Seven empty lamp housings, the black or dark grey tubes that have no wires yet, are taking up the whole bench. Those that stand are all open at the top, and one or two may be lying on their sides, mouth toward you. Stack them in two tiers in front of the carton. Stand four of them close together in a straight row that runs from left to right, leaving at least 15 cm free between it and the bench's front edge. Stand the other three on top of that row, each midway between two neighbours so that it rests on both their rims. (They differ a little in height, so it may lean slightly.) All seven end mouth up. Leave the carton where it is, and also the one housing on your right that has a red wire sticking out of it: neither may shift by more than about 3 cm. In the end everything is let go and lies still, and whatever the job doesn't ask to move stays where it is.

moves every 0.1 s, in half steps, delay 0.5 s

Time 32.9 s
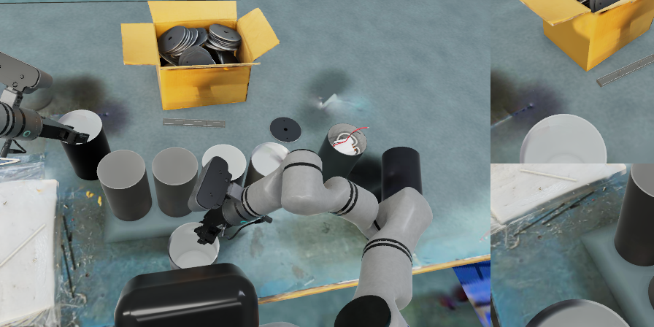C556 R496686332455588512526501596008e579639321 L429668376525582552590500457036e394592283

R500464504
R500464502
R498462506
R500470504
R500478504
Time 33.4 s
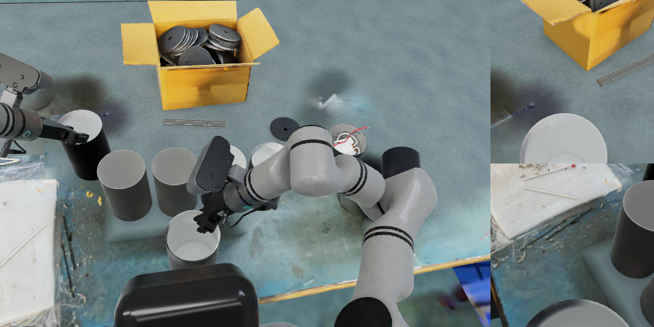C556 R496672332455588512527501596008e576629325 L429668376525582552590500457036e394592283

R500482502
R498482504
R498484504
R498484504
R500484502
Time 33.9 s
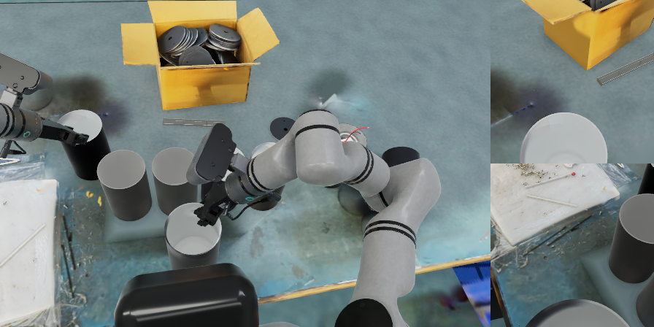C556 R496665332455588512526501596008e575623327 L429668375525582552590500457036e394592283

R498484502
R498488502
R498492504
R500494504
R500494504
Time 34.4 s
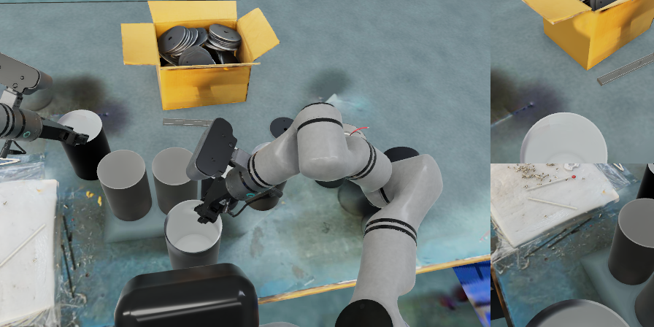C556 R496662332455589512526500596008e574621327 L429668375525582552590500457036e394592283

R498496502
R498496502
R498496502
hold
hold
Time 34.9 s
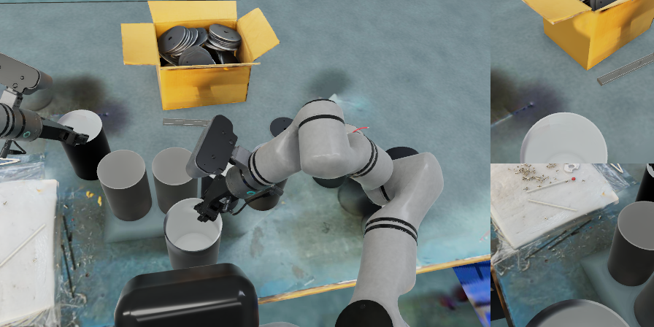C556 R496660332455588512527500596008e574620328 L429668375525582552590500457036e394592283

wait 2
R503484518500502502493 L503514510
R506468536500506502493 L509530521
R509458549500510500493 L514546527
R509454551500508498493 L518552531
R509450553500510498493 L518554531
R509450553500510500493 L518554531
R509454557500512500493 L516546527500500500496
R509458559500514500493 L515540523
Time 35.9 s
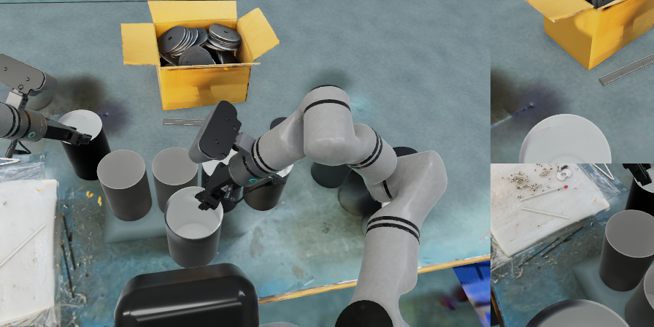C556 R497655337454588513529501596008e574617328 L430672378524582552591500458036e396595285

R508470563500514498493 L511528517500500500484
R506478566500514498493 L507520512500500500486
R504488570500516500493 L504510506500500500472
R502492572500518500493e482478499 L502502504500500500479
R502496570500518500493 L500500502500500500490
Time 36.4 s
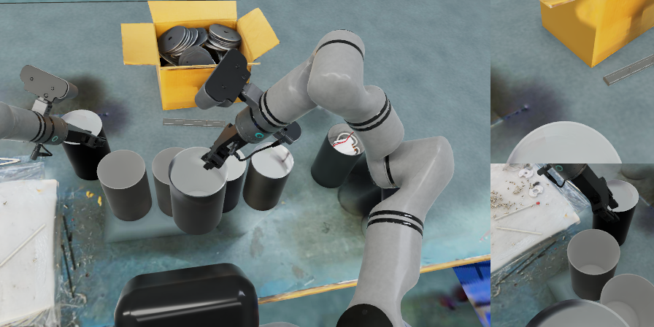C556 R499643351456588517538501592008e571608328 L433684386524582552591500458034e400603293

R500492570500516500493 L500500500500500500494
R499506554500512500493 L500486500500500500494
R496520536500508500493 L502472500500500500494
R497528516 L502446504
R500528506 L502428508e498478494
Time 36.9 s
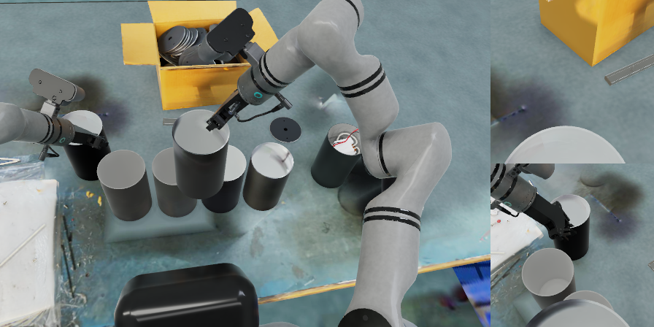C556 R500639369459588523551501586008e566602329 L435688388524582552591500458007e402606295

R500526498 L502420508e498476494
R500520498 L498430508
R500514498 L498452506
R500508498 L502454506
R500506498 L502458504
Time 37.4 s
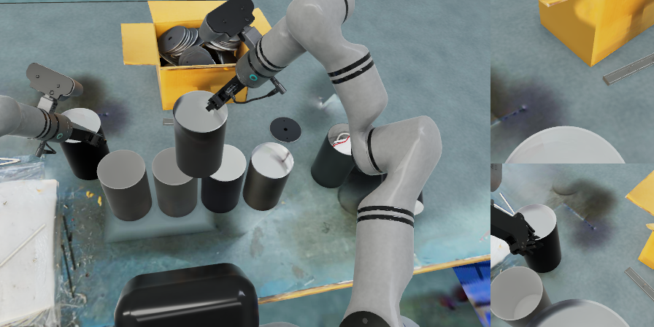C556 R500641380460588527558501582008e562601329 L435682387524583551590500457007e402603295

R500504498 L502456508
R500504498 L502462506
R500504498 L502472506
R500504498 L502474506
L502476504
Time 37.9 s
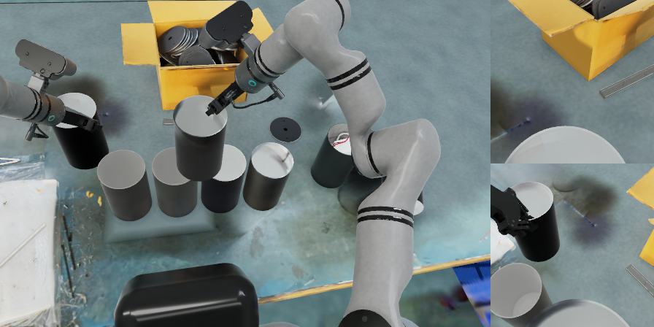C556 R500644380460588527558501582008e563603329 L434670387524583551591500458007e402599294

L502476506
L502478506
L504478506
L502478504
L502480504
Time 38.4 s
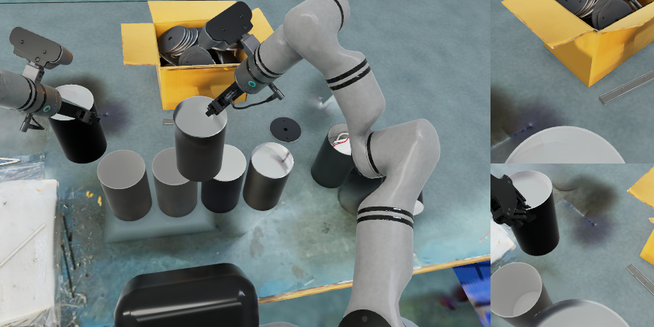C556 R500644380461588527558501582008e563603329 L434665387524583551591500458007e403596294

L502486504
L504488506
L502490506
L504490504
L504492504
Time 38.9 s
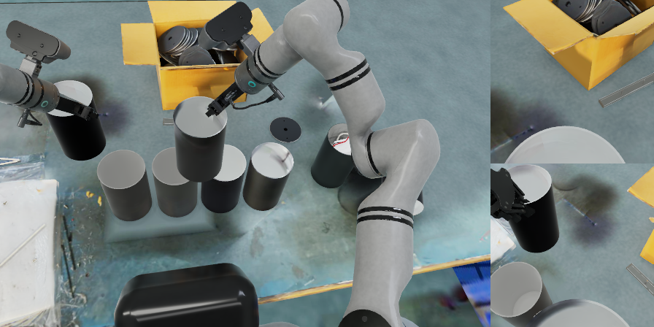C556 R500645380461588527558501582008e563603329 L434662387524583551591500458007e404595293

L504492504
L502492504
L502494502
L500496502
hold
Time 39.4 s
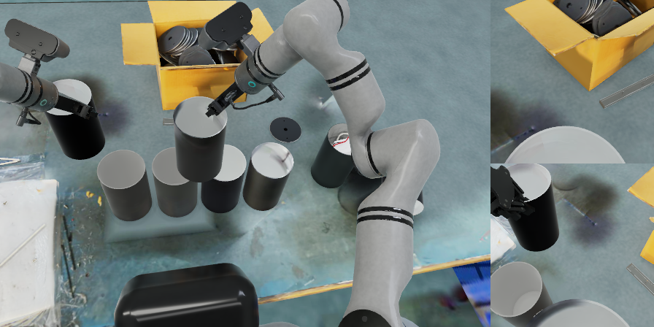C556 R500645380461588527558501582008e563603329 L434661387524583551591500458007e404595293

hold
hold
R500502500 L514482497500504500494
R500506500 L527462492500508500494
R500504502500500500524 L539446488500510498494
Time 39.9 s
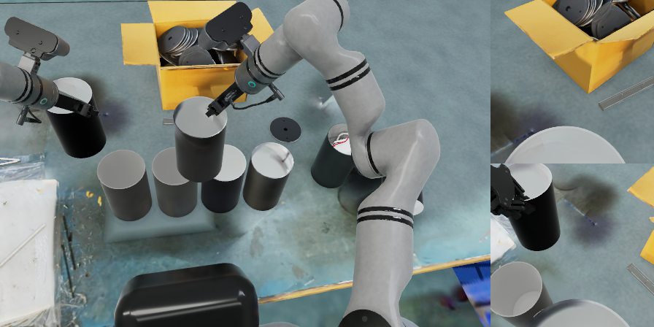C556 R500645380461588527558501582008e563603329 L435660388524582552591500458007e404594293

R500500502500500500524 L539444486500510500494
R500500500500500500520 L541446482500510500494
R500500500500500498505 L545446479500512500494
R510482495 L548456471500512500494
R519464489 L552464467500514500494
R527444486 L552482459498514500494
R531438484 L553490455498514500494
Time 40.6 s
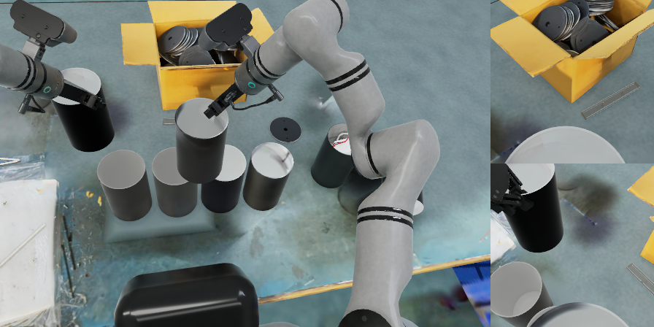C556 R500645380460588527558501582028e563603329 L442650385528582550587500451007e407590293

R545458483508494492505 L553498451500512500494
R559480481517486483505 L553498455502512498494e487498489
R571500482519486479506 L551498455500512500494e488500491
R573506484517488481500 L547500457500510502494
R575512484515488483500 L547502453500512502494
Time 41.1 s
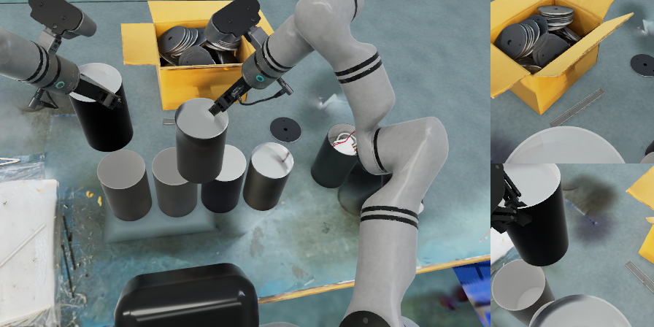C556 R503638377461588526557501582030e565600328 L455641377534582546581499442007e408585291

R575514484513490483500 L551496455502514500494
R575516486513492485500 L538506466500510500494
R573516486513490485500 L529516476500506500494
R575520486511492487500e566502460 L513524489
R573520486511492487500e567502454 L502528496
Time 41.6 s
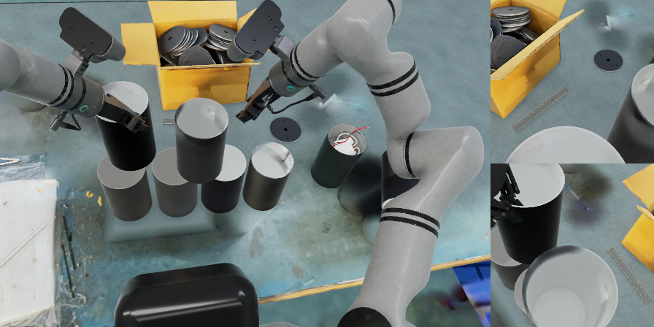C556 R518635372470589534546482587037e575598325 L469641365539582542575499434007e406583289

R575520486511494487500 L496524502
R573522486511494487500 L498520498
R573526486511492487500 L498512500
R573526486511492487500 L498508500
R573528486509494486500 L498506500
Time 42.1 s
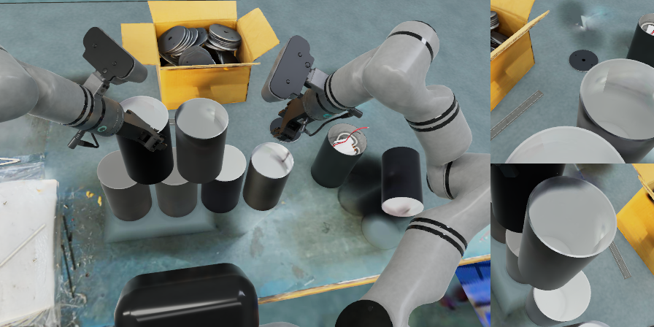C556 R535639368477588542533467588037e590600318 L477643359542581540571499429007e406583288

R573530486509494486500 L498506500
R571530488511492487500 L496506500
R571534486511492487500 L496506498
R569536486511494487500 L498504498
R567536486509494486500 L498504498
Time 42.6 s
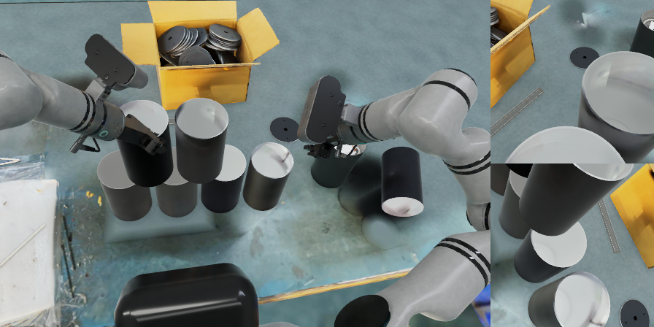C556 R551644365483585549521454587037e603605306 L477646359542581540571499429007e405583288

R565538488509492488500
R567538488511492489500
R565540486511492489500
R563540486511492489500
R563542488511492489500
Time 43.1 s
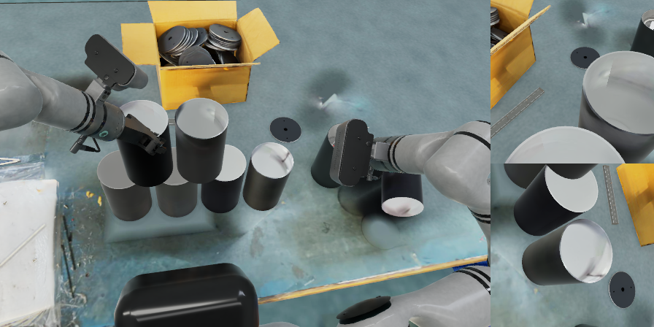C556 R568651362489581557507443582037e612616292 L477646359542581541571499429007e405584288

R563542488513492487500
R561544488513492487500
R559544487513492487500
R559544487515492487500
R559546485515492487500
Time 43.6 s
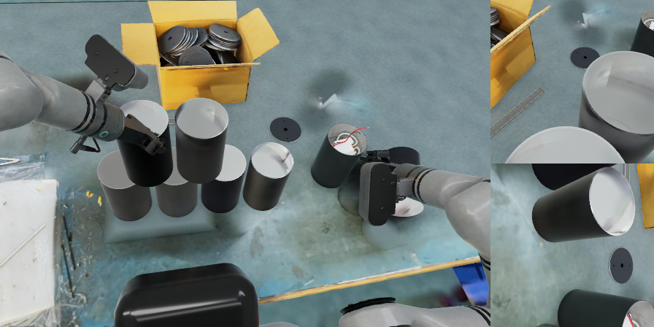C556 R584659359492576565490435575037e614631275 L477646359542581541571499429007e405584288

R557550485517490487500
R555550485517488485500
R553552483519488483500
R549554485521486481500
R543554484521486483500
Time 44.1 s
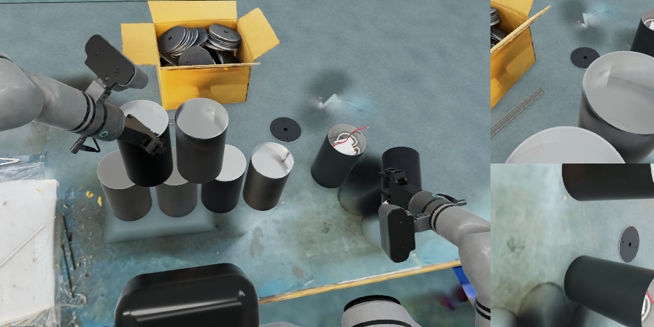C556 R598669357495568574471429564037e607647257 L477646359542581541571499429007e405584288

R537550486519486485500
R523532489512492493500
R521524491512494493500
R520524493513490487500
R520528493513492491500
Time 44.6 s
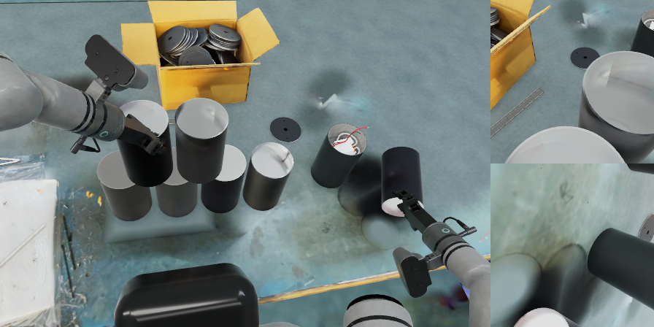C556 R612681354495554584447427544037e593658244 L477646359542581541571499429007e405584288

R508514498508494494500
R506512498506494496500
R508510498508492494500
R510512497506494494500
R506508500504496496500
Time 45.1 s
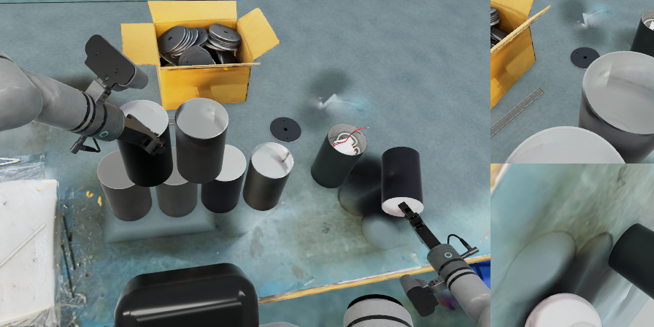C556 R619689351493544589434431529037e587663243 L477646359542581541571499429007e405584288

R504508500504496496500
R506508498504496496500
R506508498504496496500
R506506500504496496500
hold
